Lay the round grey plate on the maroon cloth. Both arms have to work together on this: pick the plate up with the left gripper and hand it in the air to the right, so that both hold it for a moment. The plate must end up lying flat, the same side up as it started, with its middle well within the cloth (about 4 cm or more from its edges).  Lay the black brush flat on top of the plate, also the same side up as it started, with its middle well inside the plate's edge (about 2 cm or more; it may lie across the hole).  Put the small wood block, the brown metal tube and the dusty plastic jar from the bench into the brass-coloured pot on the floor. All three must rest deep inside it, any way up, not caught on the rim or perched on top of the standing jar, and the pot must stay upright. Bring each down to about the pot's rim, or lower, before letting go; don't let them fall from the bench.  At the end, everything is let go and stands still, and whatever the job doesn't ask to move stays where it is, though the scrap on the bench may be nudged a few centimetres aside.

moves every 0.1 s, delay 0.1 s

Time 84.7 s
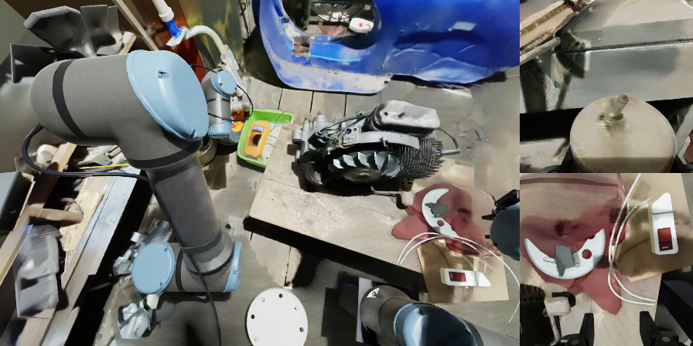C567 R624652270500600501481501402042 L396675395422558524528499596069

L450590470499488496490
L468558477499492497490
L486527488499496498490
L497507497
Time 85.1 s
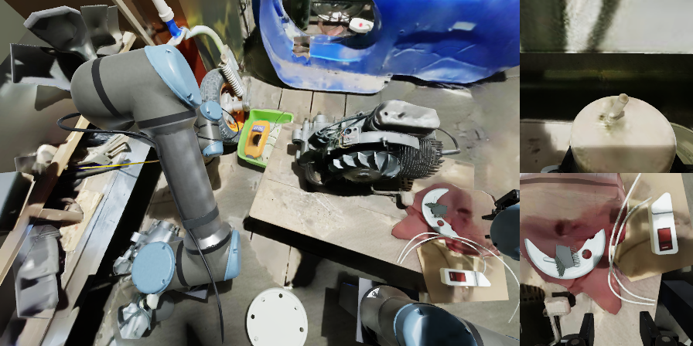C567 R624652270500600501481501402042 L379705386422562512515500599069

hold
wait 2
L500503502500501500490
L499511507499504498490
L498523515498509495490
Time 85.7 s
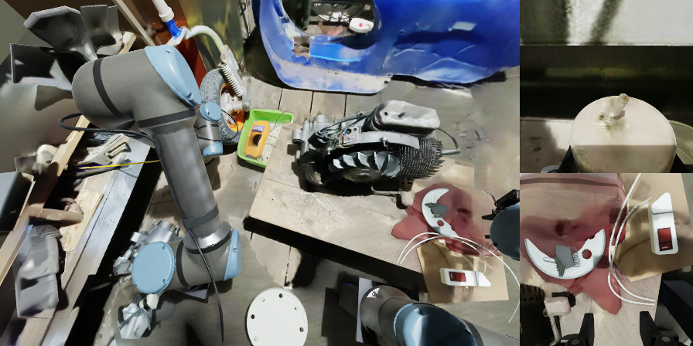C567 R624652270500600501481501402042 L379706386422562512515500599069

L497532522498514493490
L497537527498519493490
L497539530499522495490
L498538531499524497490
